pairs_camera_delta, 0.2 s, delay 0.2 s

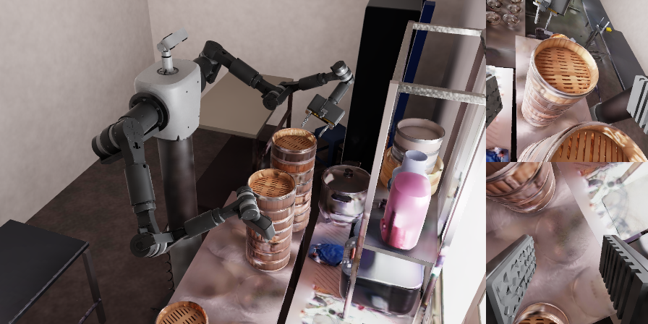R 77 286 1647, 26 64 73, 68 41 -60, 40. L 295 -141 1825, -59 78 -19, -80 -56 20, 80. Camera 1540, 0 -83 -56

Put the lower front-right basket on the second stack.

R: position x=-75 y=+107 z=-24 rotation rx=-0.6 ry=-3.1 rz=-1.4 grip=-1 | L: position x=+0 y=+0 z=+0
